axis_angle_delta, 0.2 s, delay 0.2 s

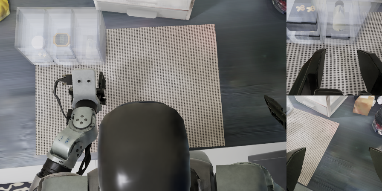R 174 -273 242, 74 35 -58, 40 -91 -4, 82. L 268 124 49, 81 -6 -58, -7 -100 1, 42. Camera 30 13 1043, 18 -1 -98, -6 -100 0

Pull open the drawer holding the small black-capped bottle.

left position: 2.2 0.2 -0.4; rotation: -0.43 -0.08 0.90 0.3; gripper: 4.2
